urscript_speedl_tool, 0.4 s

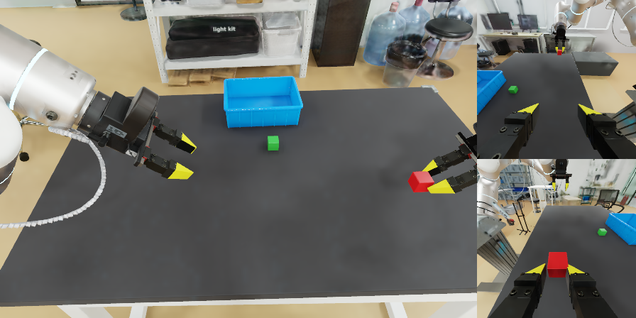R 368 468 397, -77 64 -1, -3 -1 100, 29. L -109 399 399, 77 64 1, 1 0 -100, 60. Camera 602, -2 71 70, 100 3 0

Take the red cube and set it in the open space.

speedl(in_tool([-0.178, -0.003, 0.056, 0.00, 0.01, 0.00]), a=5) # right
rq_move(255) # right
speedl(in_tool([0.000, 0.000, 0.000, 0.00, 0.00, 0.00]), a=5) # left
rq_move(74) # left
